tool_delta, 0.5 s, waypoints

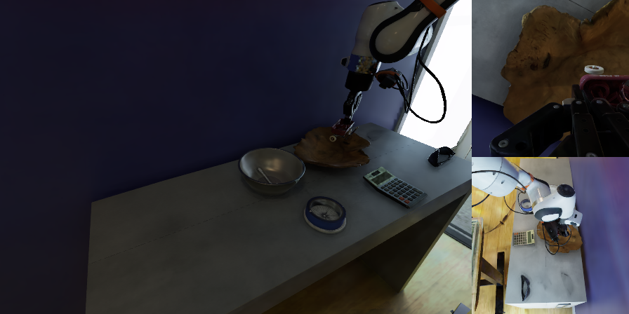R 388 327 750, -1 100 2, -62 1 -78, 4. Camera 458, -1 53 85, 100 1 0

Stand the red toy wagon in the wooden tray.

R487502529498503499496
